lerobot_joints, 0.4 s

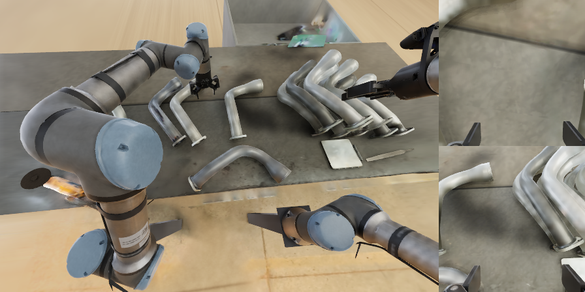R joints -73 -53 -111 -78 80 16, 372 -455 426, 49 -2 -87, -2 -100 1, 88. L joints -109 -127 -65 -76 88 -32, 662 12 153, 1 -5 -100, 23 -97 5, 87. Camera 81 -3 749, 42 -6 -91, -7 -100 3
{"right_j1.pos": -72.7, "right_j2.pos": -53.3, "right_j3.pos": -110.7, "right_j4.pos": -78.4, "right_j5.pos": 80.4, "right_j6.pos": 15.8, "right_grip.pos": 100, "left_j1.pos": -108.5, "left_j2.pos": -127.3, "left_j3.pos": -65.2, "left_j4.pos": -76.4, "left_j5.pos": 87.8, "left_j6.pos": -32.2, "left_grip.pos": 100}

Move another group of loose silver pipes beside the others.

{"right_j1.pos": -72.7, "right_j2.pos": -53.3, "right_j3.pos": -110.7, "right_j4.pos": -78.4, "right_j5.pos": 80.4, "right_j6.pos": 15.8, "right_grip.pos": 100, "left_j1.pos": -117.0, "left_j2.pos": -143.0, "left_j3.pos": -39.0, "left_j4.pos": -87.0, "left_j5.pos": 87.8, "left_j6.pos": -29.4, "left_grip.pos": 100}
